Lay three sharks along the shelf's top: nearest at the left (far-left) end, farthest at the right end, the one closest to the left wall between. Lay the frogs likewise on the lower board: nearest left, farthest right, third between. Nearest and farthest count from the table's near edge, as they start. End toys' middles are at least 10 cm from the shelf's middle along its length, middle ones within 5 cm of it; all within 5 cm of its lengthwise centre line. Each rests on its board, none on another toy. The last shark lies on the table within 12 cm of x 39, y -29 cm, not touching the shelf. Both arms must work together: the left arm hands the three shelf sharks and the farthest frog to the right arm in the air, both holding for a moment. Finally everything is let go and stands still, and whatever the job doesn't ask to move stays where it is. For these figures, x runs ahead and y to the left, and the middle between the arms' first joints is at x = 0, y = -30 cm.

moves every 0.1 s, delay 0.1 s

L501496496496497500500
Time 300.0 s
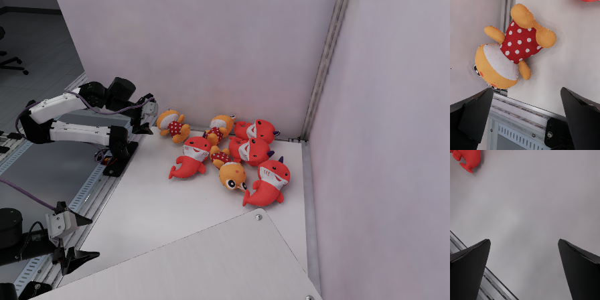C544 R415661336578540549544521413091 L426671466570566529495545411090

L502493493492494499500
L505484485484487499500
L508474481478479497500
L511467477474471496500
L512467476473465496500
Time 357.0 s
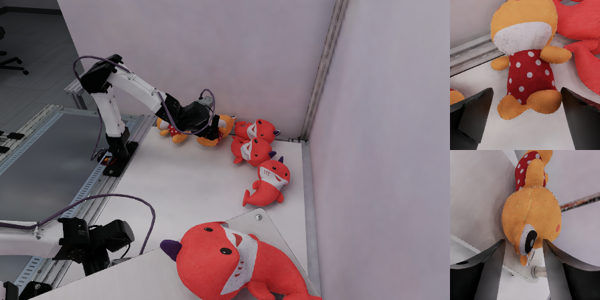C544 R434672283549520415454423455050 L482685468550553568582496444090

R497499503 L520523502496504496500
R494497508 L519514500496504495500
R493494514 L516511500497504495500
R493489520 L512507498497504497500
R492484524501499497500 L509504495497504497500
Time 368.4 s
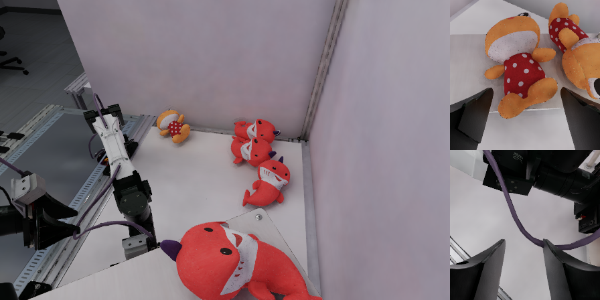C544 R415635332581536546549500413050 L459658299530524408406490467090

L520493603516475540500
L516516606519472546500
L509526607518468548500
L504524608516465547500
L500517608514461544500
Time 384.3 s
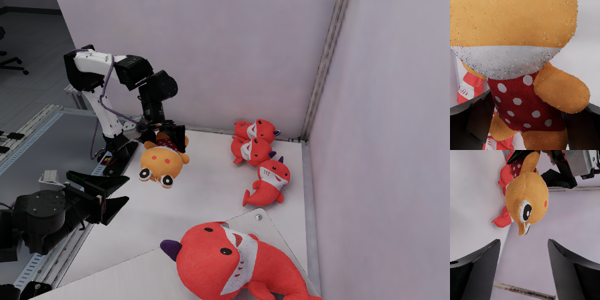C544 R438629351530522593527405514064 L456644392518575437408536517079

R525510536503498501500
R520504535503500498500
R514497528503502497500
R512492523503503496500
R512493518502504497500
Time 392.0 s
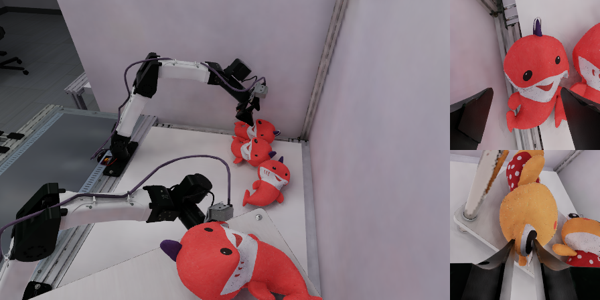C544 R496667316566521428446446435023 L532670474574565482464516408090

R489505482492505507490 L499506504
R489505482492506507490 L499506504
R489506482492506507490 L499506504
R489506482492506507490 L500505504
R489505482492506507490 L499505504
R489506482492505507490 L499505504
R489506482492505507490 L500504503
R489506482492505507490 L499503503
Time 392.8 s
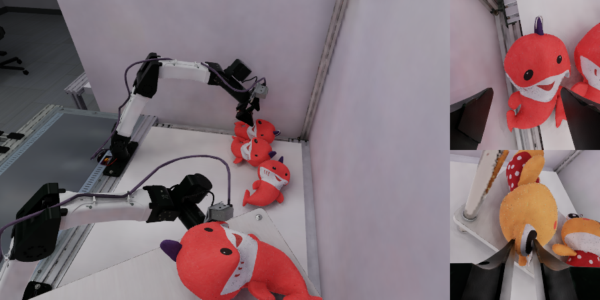C544 R496667316566521428446446435023 L532670475574565483465516408090

R489505482492506507490 L499503503
R489505482492506507490 L499503503
R490505483493505507490 L499503503
R490506485493504507490 L499503503
R490506486493504507490 L500503503
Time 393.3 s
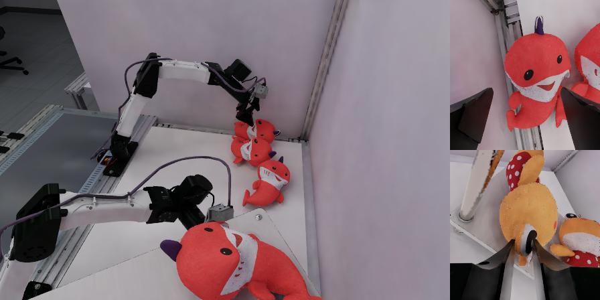C544 R496667315565520427445445437023 L532670475574565483465516408090

R490506487493504507490 L500503502
R491505487494504507490 L500502502
R491505487494504507490
R491505487494504507490
R491505487494504506490
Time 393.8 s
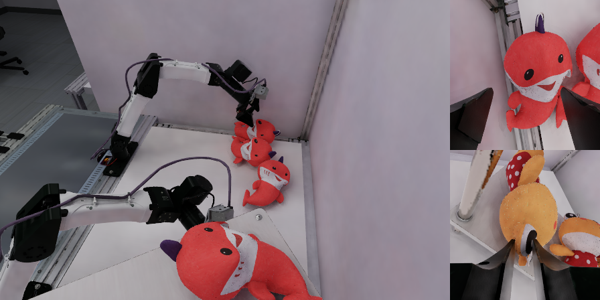C544 R495667314565520427446444437022 L532672475573566484465516408090

R491504487494504506490
R492504489495504506490
R493504490495503506490
R493504492495503505490
R495503493496502504490
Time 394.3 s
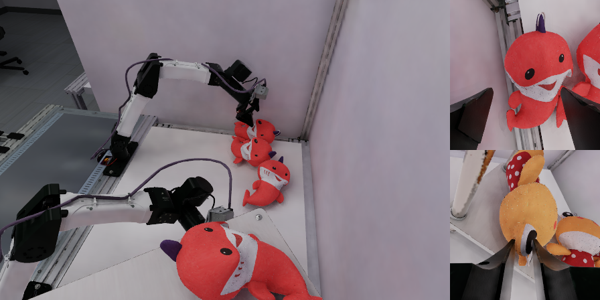C544 R494668313563520425446442439022 L532672475573566484465516407090

R495503493496502504490
R495503493496502504490
R491503489496502504490 L500509495498504499500
R488503485496502504490 L500519491497508498500
R485503482496502504490 L501536492496509497500
R484500481498501503490 L501551492496510498500
R488497484 L504549495498508497500
R492497488 L507540498500507496500
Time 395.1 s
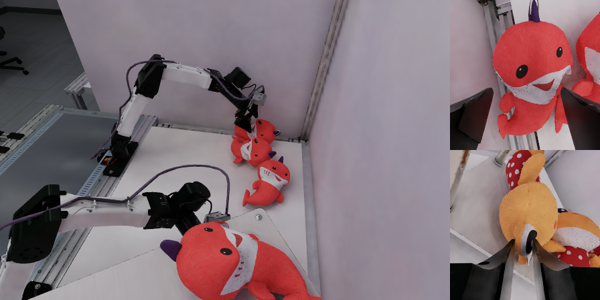C544 R491669310561518423446438443022 L530682475572567479462511408090

R496496493501499501529 L508525498501506495500
R497496497502499501529 L508516498501505494500
R497496497502499501526 L505509497501505495500
R499493498 L502508496500505496500
R499493498 L501506496500504497500
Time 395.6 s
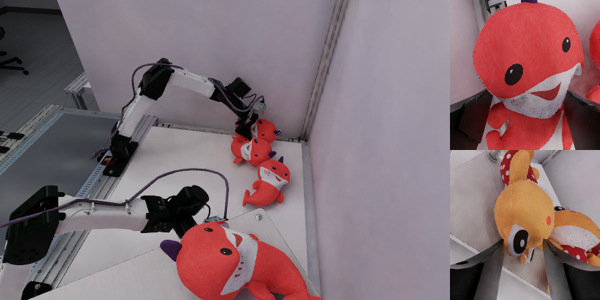C544 R490670308560518422446437444050 L532691475572565477461512409090

R499493498 L500506496500504498500
R494491504 L499506496500504498500
R489490509 L499506496500504499500
R482487518 L499506496500504499500
R477482525 L498506496500504499500
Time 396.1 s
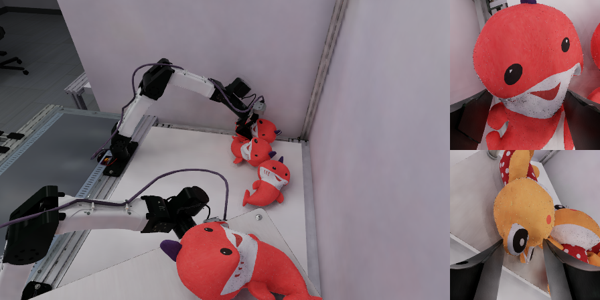C544 R489671307560519422447437444050 L533691476573564477461512409090

R477478528 L498506496500504499500
R480473525501499497500 L499506496500504499500
R485476513 L498506496500504499500
R489479503 L499506495500504499500
R493479500500502497500 L498506495500504499500
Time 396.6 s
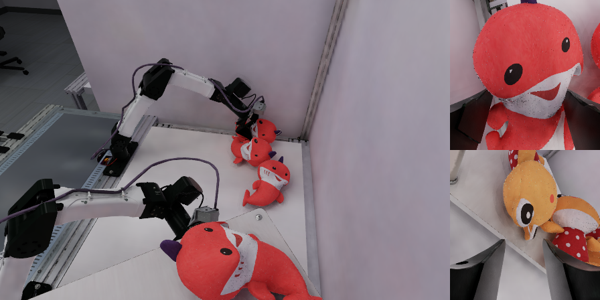C544 R483671316561521424449436442050 L533691476573564477461512409090

R496478501500501497500 L499506495500504499500
R497477502501501496500 L498506495500504499500
R497478502500501497500 L499506495500504499500
R497478502500500497500 L498506496500504499500
R498479502500500497500 L499506495500504499500
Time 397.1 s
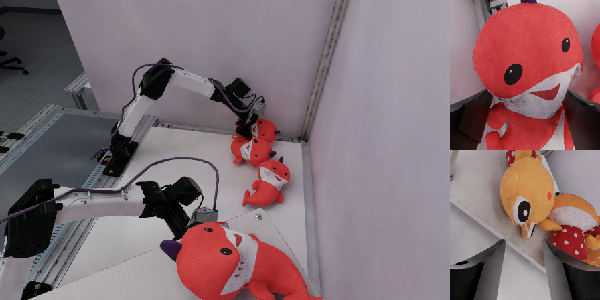C544 R482671315560521423449436442050 L533691476573564477461512409090

R498480502500500497500 L498506495500504499500
R498480502500500497500 L499506495500504499500
R498480502500500497500 L498506496500504499500
R498480502500500497500 L498506495500504499500
R498480502500500497500 L499506495500504499500
R498480502500500497500 L499506495500504499500
R498482502500500497500 L498506496500504499500
R498486502 L498506495500504499500
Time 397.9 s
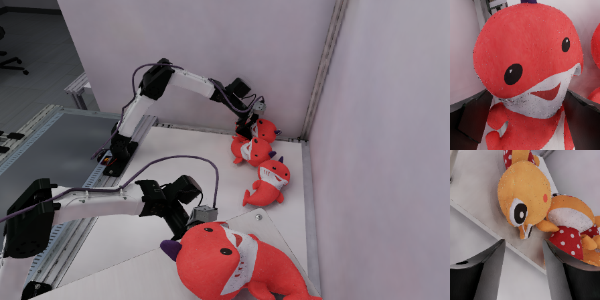C544 R482668315560520423448437443050 L532691476573564477461512409090

R498494501 L499506495500504499500
L498506495500504499500
R499503501 L499506495500504499500
R499503501 L498506495500504499500
R500503501 L499505496500504499500
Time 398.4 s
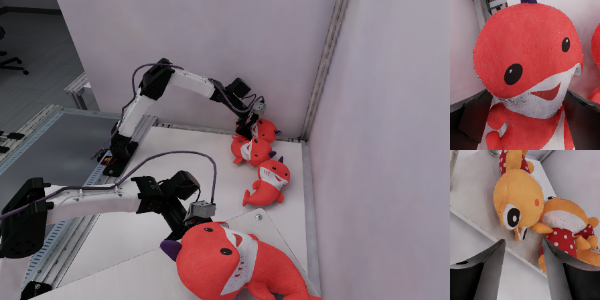C544 R482665315561519423446438443050 L532691476573564477461512409090

R500503501 L499506495500504499500
R500503501 L498506495500504499500
R500503501 L498506495500504499500
R500503501 L498506495500504499500
R496506501498498506500 L498506496500504499460
R493509501495496512500 L498506495500504499460
R485515500490492523500 L498506496500503499460
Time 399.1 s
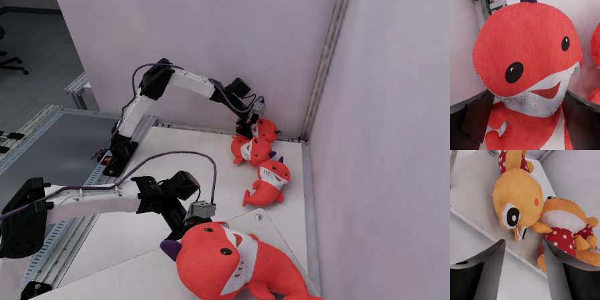C544 R482665315560519423447437443050 L533691475573564477460513409085

R478520500485488533500 L497506496500503500460
R471525500482483542500 L497506496500503500460
R465531500479480549500 L497506496500503500460
R462533501479477552500 L496497494
R461532502479476553500 L496487493
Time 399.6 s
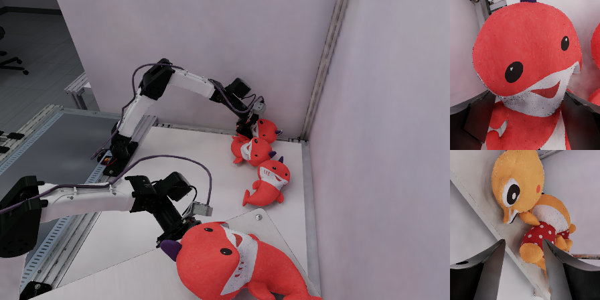C544 R474667316563526427480415452050 L533691475574563477460513409082

R458531502481473554540 L495468490
R456529503483472554540 L494448487
R452528502487469554530 L491420482501503498490
R448527502490468553500 L490395480504504494490
R442525502498465551500 L485382468506508490490
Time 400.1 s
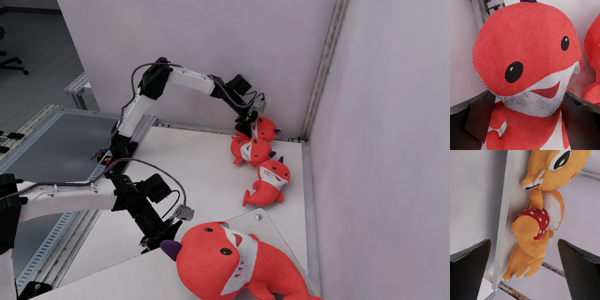C544 R460672317563547439541412475090 L531685474571566476459510409082

R438523504506463549500 L480382457508513489490
R439517509520464540500 L470402441507518491490
R441511514531467532500 L464422430506523494490
R452504522541474520500 L459442420504527496490
R462500527546481512500 L458449415502530496490
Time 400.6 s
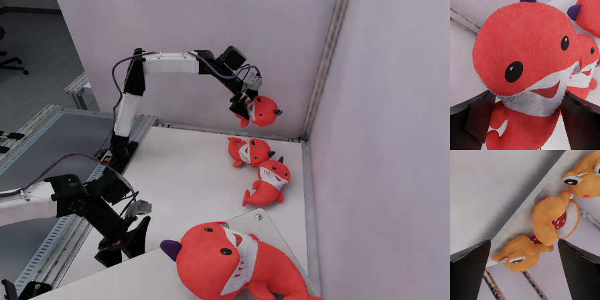C544 R440667318559577474576437486090 L525651458573561469447521418082

R477495531549490506500 L456452412501532494490
R488491534550496502500 L453452411500533492490
R499484539552501499500 L450453411499535490490
R506478541554504497500 L448457411498536490490
R511470540555506497500 L445464413497537490490
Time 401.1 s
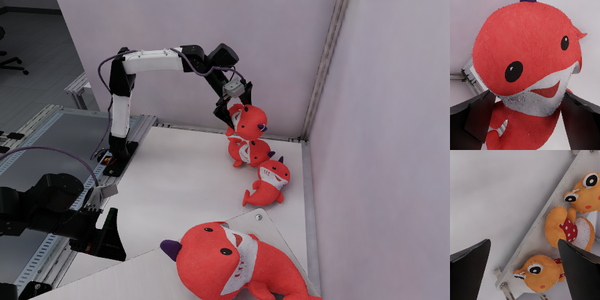C544 R433655323565573521574448457090 L512638426559559445422525442082

R515464539556506497500 L442471414497538490490
R516457538557505497500 L439475416496538489490
R517451537558503497500 L436476417495539488490
R515450534555499498500 L434476419494540486490
R513451531551496498500 L433476421492540485490
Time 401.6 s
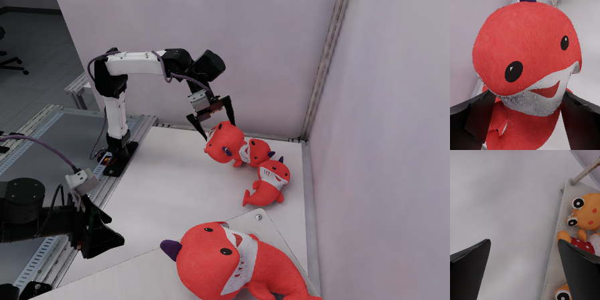C544 R437636330577543547560479423090 L494631394535553423407532480082

R510461527541493499500 L431481425491540483490
R507469524533491500500 L431484428489540482490
R505484520521491500500 L439493439489535483490
R504495516513492501500 L449499450488530483490
R504503513508492501500 L467506470490520487490
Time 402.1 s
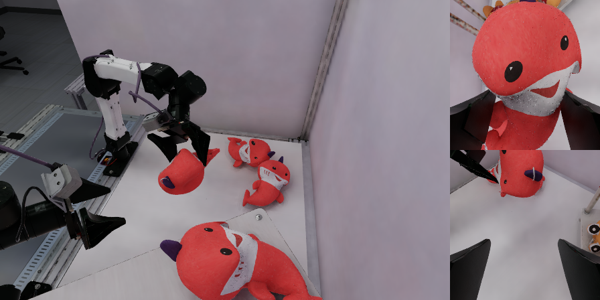C544 R440621334579518559558510419090 L471632366503545411412543519081

R504507511505493501500 L482508484491512490490
R504509510503493501500 L491496493492507491490
R505510508502494501500 L492487495493506492490
R505511508502494501500 L491479496493505492490
R505511508502494501500 L490479497494505494490
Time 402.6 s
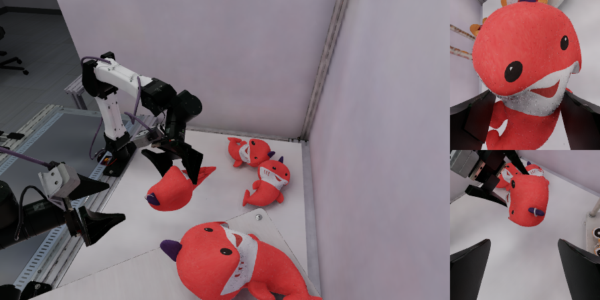C544 R439619335578516560559513420090 L467640361496542409416548526081

R505511508502494501500 L489481497494505495490
R505511508502494501500 L489483498495505496490
R505511508502494501500 L489484498495505496490
R505510507501495501500 L489484498495505496490
R504506506501496501500 L489484498495505496490
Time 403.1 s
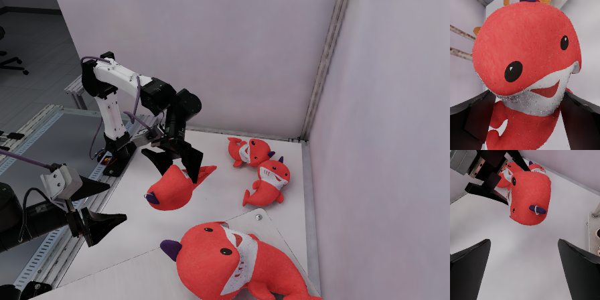C544 R440621336577515562560514421090 L467639361496541409417550526081

R502503505501497500500 L489484498495505496490
R501500503 L489484498495504496490
R501501502 L489485498495504497490
R501501502 L489485499496504497490
R501501501 L488486499496504497490
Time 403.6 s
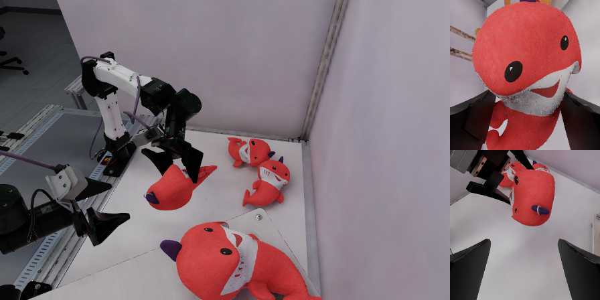C544 R440621337576515564562515423090 L467639360496541409418551526081

R501502501 L488486499496504497490
R501502501 L488486499496504497490
R501502501 L488486499496504497490
R501502501 L488486499496504497490
R501502501 L488486499496504497490
R501502501 L488486499496504497490
R501503501 L489487499496504498490
R501502501 L493491499497503498490
L497498499
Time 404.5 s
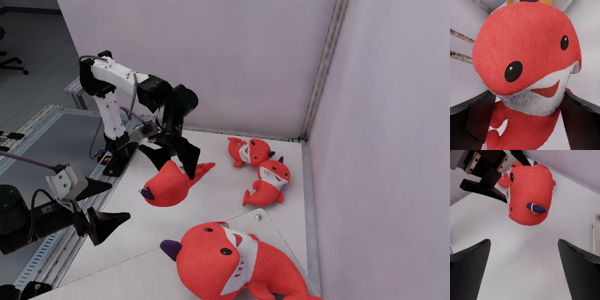C544 R440621337575515564563515423090 L465635361496538408419553526081

L499503498
L499504498
L500503499
L500503499
L500503499
R511500503502499504500 L500503499
R521500506504498508500 L500503499
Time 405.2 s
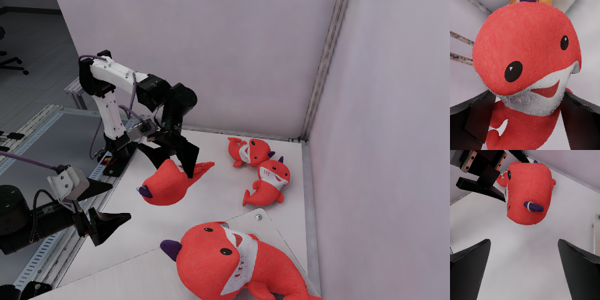C544 R441622337575515564563515424090 L465635361495537407420554526081

R538502516505497511500 L500503499
R547495524507497510500 L500503499
R541489530506498503500 L500503499
R533485533505498498500 L500503499
R522481530504499494500 L500502499
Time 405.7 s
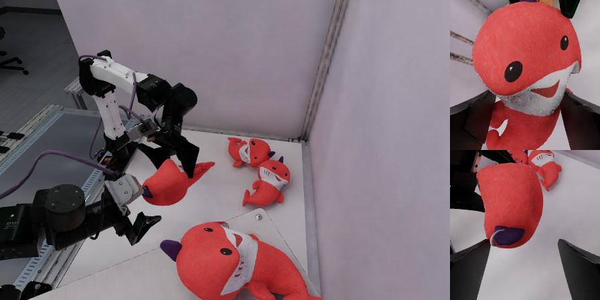C544 R456631343570526567560529426090 L465635361496537407420555526081

R521479524503501493500 L497501497
R520479515502502493500 L497501497
R518480511501503493500 L497501498
R515480507501503494500 L497501498
R511481503501504494500 L496502498
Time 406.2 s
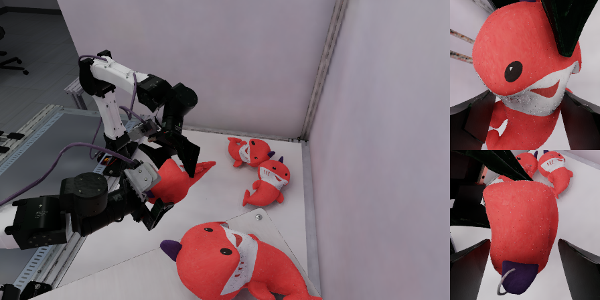C544 R461631352567524570563531429090 L466635361496537407421555525081

R509481500501504494500 L497502498
R508481499500504494500 L497502498
R508482499500504494460 L496502498
R507482499500504495460 L496503498501501503490
R508482499500504495460 L496503498501501503490
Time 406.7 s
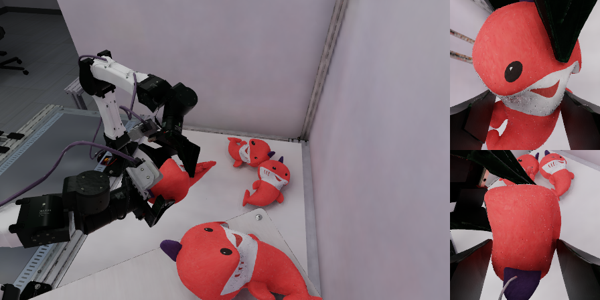C544 R461631353567523570563531429083 L466634361496537407421556525081

R508482499500504495460 L496503498501501503490
R508482498500504495460 L496503498501501503490
R508482498500504494460 L496503498501501503490
R508482498500504495490 L496503498501501503490
R508482499500504495490 L496503498501501503490
R508482498500504495490 L496503499501501503490
R508482499500504495490 L496503498501501503490
R508482498500504494490 L496503499501501503490
R508482499500504494490 L496503499
R508482498500504495490 L496503499501501503490
R508482498500504494490 L496503499501501503490
R508482498500504495490 L496503499501501503490
R508482499500504494490 L496502499
R508482499500504494490 L497502499
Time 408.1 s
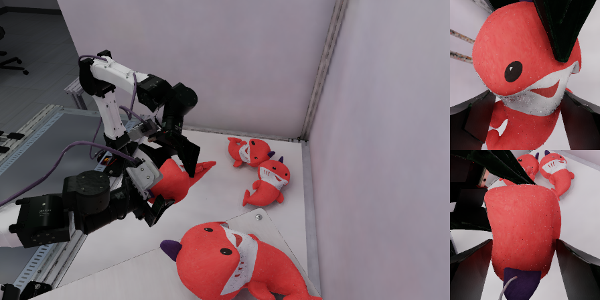C544 R461631353567523570563531429082 L466634361496537407421556525081

R508482499500504494490 L497502499
R509482498500504494490 L497502498
R509482498499504494490 L497502498
R509482498499504494490 L497502498
R508482498499504494490 L497502498
R509481498499504494490 L497502498
R509481498499504494490 L497501498
R509481498499504493490 L498501499
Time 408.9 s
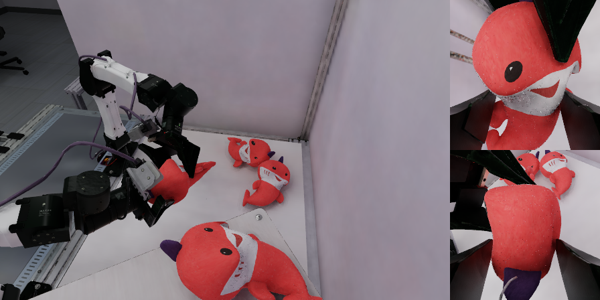C544 R461631353567524570563532429082 L466635361496537407420555526081

R509481498499504493490 L498501499
R509480498499504493490 L498500499
R509480498499504493490 L498500498
R509480498499504493490 L498500499
R509480498499504493490 L498500499
R509480498499504492490 L498500498
R509481498500504493490 L498501499
R509482498500504493490 L498502499
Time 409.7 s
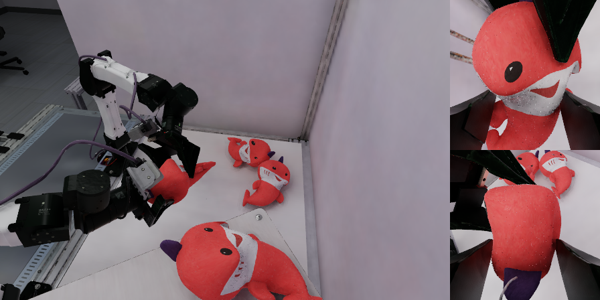C544 R461631353567525570562532429082 L466635361496537407420554526081

R509483498500504493490 L498502499
R509483498500504493490 L498502499
R509483498500504493490 L498502499500501501514
R509483498500503493490 L498502499500501501511
R509483498500503493490 L498502499500501501510
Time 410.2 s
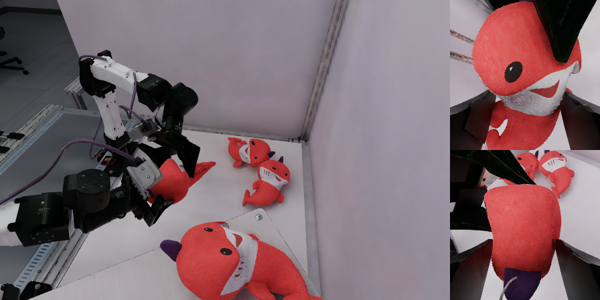C544 R461631353568525569562532428082 L465634361496537407420554526085

R507484499501502493490 L498502499
R507484499501502493490 L499498508
R507484499501502493490 L499494518
R506484499501502493490 L499486535
R507484499501502493490 L499479551
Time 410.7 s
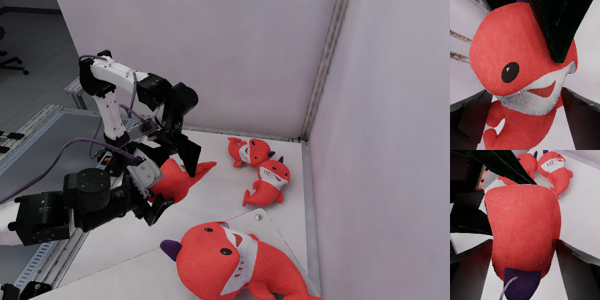C544 R461631353567525569562531428082 L465634362494538408420554527091

R503479492501506496490 L500477553
R498474486500509500490 L501478550501498497500
R482465474500515506490 L499485532501499495500
R467459462499520512490 L499490519501500495500
R449452451501524515490 L501494512500499494500
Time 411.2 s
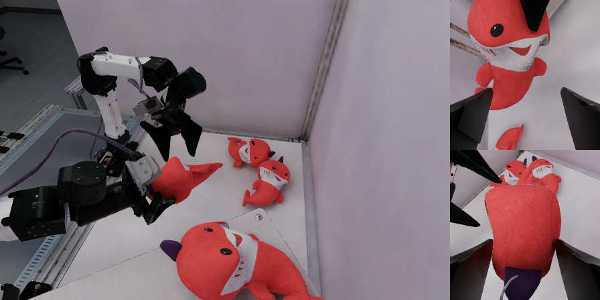C544 R463625349575526561554529421082 L464629375491537408418549528091

R438447445502527516490 L505493511500498494500
R433452442504529515490 L508493510500497493500
R432461440505531516490 L509493510500497493500
R435470438507533514490 L510492510500496492500
R439473436509535512490 L511492510500496492500
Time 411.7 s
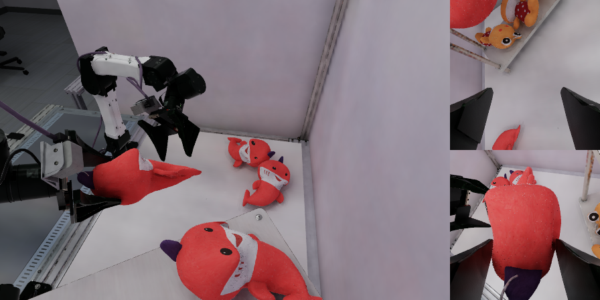C544 R444599331589529536525536410082 L462629376488537408417548530091

R449476430510540507490 L511492509499496492500
R458476426512545504490 L511492509499496492500
R477484425511549501490 L511492509499496492500
R493490424510552500490 L511491509499496492500
R516498428509553498490 L511492509499496492500
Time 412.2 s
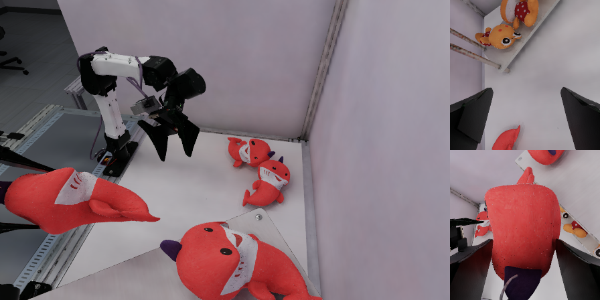C544 R430584307596526495482548414082 L462629376489537408418548530091

R531501433509553496490 L510493508500497493500
R550507444510550491490 L509496507500497494500
R563506451511548484490 L509497506500497495500
R560513466511538480490 L509497506500497495500
R552520476511529479490 L509497506500497495500
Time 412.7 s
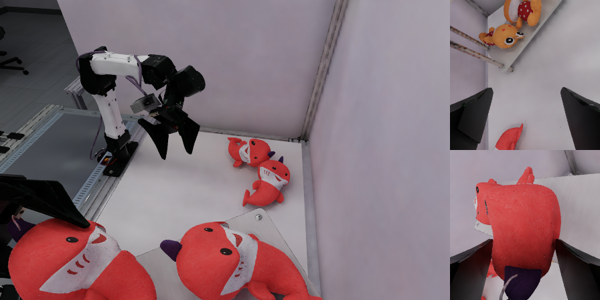C544 R447586287579524443441556442082 L462628377490537408418550529091

R529525486508518484490 L509497506500497495500
R512524490506511488490 L509497506500497495500
R501521492504506492490 L509497506500497495500
R494517493503504494490 L509497506500497495500
R492510493502503494490 L511494516503494497500
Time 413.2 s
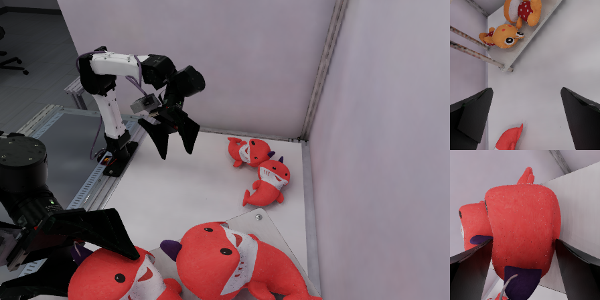C544 R459598284570520431438566457082 L463628377490537408418550529091

R493510494502503495490 L513492526505491499500
R494509494501503497490 L517494534512483507500
R495508495 L520500537518476514500
R495506495 L525512533523468522500
R494506495 L529526530525461530500
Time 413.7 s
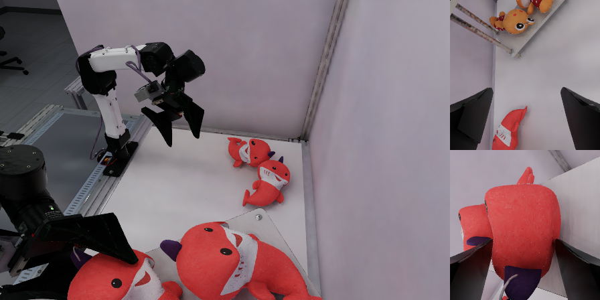C544 R458600283570517430441569458082 L468621385503542409415548519091

R493507496 L533535527525454533500
R493508496 L534536525523449532500
R493508496 L533533521520446529500
R493508496 L534528519517443525500
R493508496 L536525517513440520500
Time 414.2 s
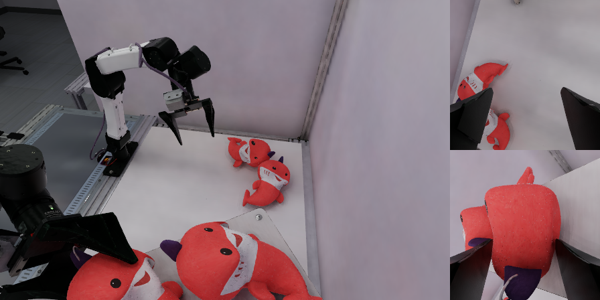C544 R458599283570517430442570459082 L478629392525566429403517482091

R493508496 L538524516510438517500
R494507496 L539523515507436512500
R496504497 L543518514505435506500
R498504498 L545517513503435501500
R499504499 L546514511501435496500
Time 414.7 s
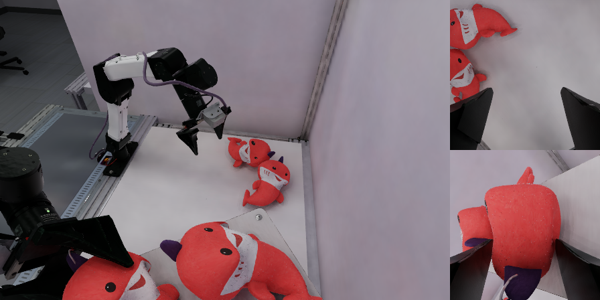C544 R457600282569517430442570460082 L488638394545580461431503427091

R500504499 L537508510500451494500
R500504499 L528502510501466493500
R500504499 L519496510501479493500
R500504499 L516493507502487492500
R500504499 L514496506502491494500
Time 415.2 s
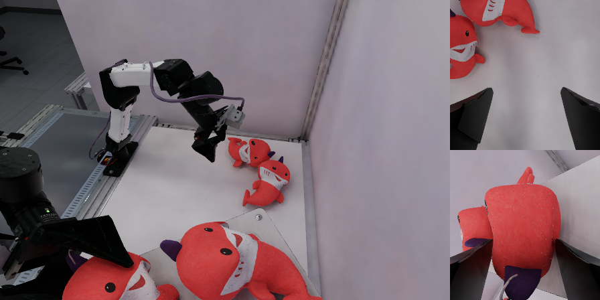C544 R457600282569517430442571460082 L495641396556581483468503405091

R500504499 L513497505503493494500
R500504500 L512497505503494495500
R500504500 L512497504503494494500
R500504501 L512497504503494495500
R500504501 L512497504503494495500
R500504500 L511498504503495495500
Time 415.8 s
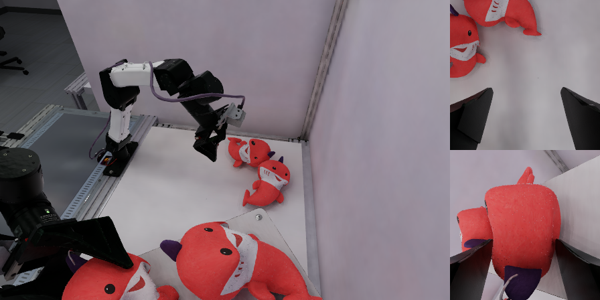C544 R457600282569517429442571460082 L495641396558580484470502405091

R500504500 L511499504503495495500
R500503500 L511499505503495495500
R500503501 L511499505504495495500
R500503501 L510500505504495496500
R500503501 L510500505504495496500
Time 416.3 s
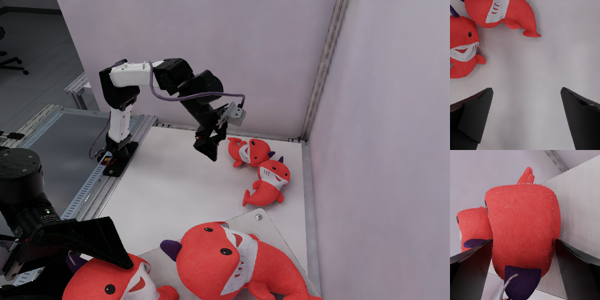C544 R457601282569517429441571460082 L496641396558580484470502405091

R500503501 L510500505504495496500
R500503500 L510500505504495496500
R500503500 L510500505504495496500
R500503501 L510500505504495496500
R500503501 L509500504503495496500
R500503500 L508500502502496497500
R500503500 L506499501501498497500
R500503500 L504499501
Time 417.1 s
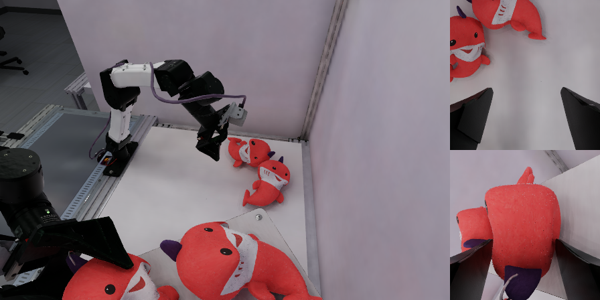C544 R457601282569517429441571460082 L497641397560579488474505404091

R500503501 L503499501
R500503501 L513504501499484496500
R500503500 L522510501497468492500
R500503500 L532516501495456487500
R500503500 L538519502494449483500
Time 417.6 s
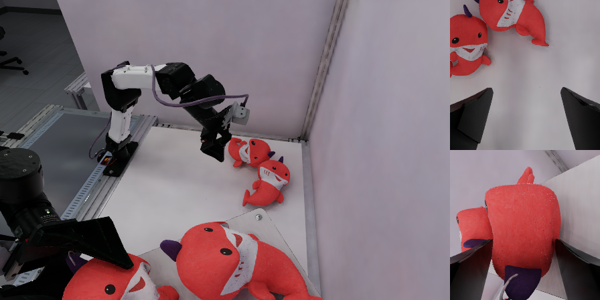C544 R457601282569517429441571460082 L500642396564576496488505401091

R500503501 L544519506492447477500
R500503501 L547519510491446473500
R500503500 L553527514491449469500
R500503500 L558535517492452466500
R500503501 L555540519494464472500
